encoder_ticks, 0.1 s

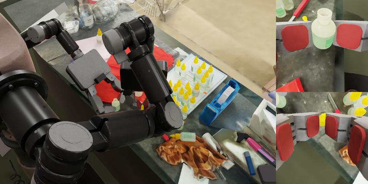R joints -31 87 -145 107 60 -120 -143, 379 -217 119, 8 10 -99, 71 -70 -2, 12. L joints -97 -109 149 -106 -15 75 17, 334 -137 60, 12 -80 -59, -99 -15 1, 0. Camera -62 -719 986, 42 50 -76, 76 -64 0
1698,3043,395,3263,2727,678,416,12,946,811,3743,841,1875,2902,2242,0

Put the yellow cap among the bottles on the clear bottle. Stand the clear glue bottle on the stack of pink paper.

1713,3166,366,3298,2756,624,469,12,946,811,3743,841,1875,2902,2242,0
